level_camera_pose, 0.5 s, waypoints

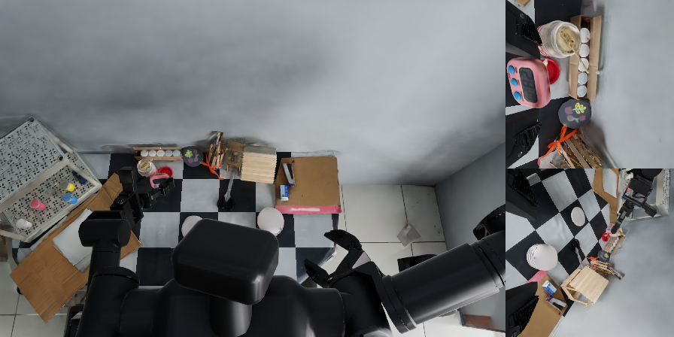R 163 1036 127, -63 57 52, 64 0 77, 82. L -337 1235 389, 22 69 69, 97 -21 -10, 68. Camera 1322, -1 95 33, 100 1 0
R541759282437557552564500577082 L416809347522569569597479490068

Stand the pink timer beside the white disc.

L447818342533568566594478476057
